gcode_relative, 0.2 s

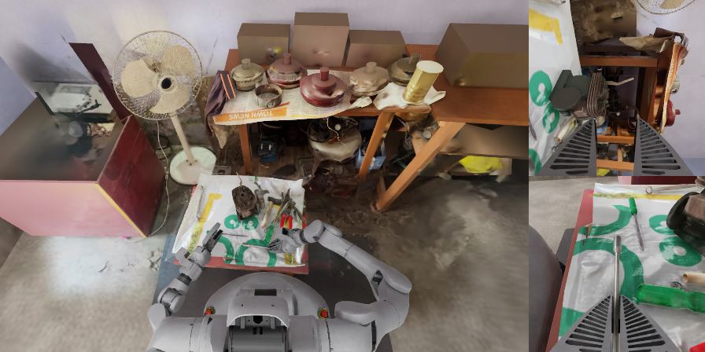R 456 -14 24, 9 65 -75, 99 -14 -1, 8. L 473 217 196, 89 -45 0, 0 0 100, 59. Camera -93 -32 1290, 63 3 -78, 1 -100 -3

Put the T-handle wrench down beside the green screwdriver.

T1 G91 G1 X-0.5 Y0.2 Z-0.7 A0.0 B0.0 C0.0 S0.0
T2 G91 G1 X0.0 Y0.0 Z0.0 A0.0 B0.0 C0.0 S60.1
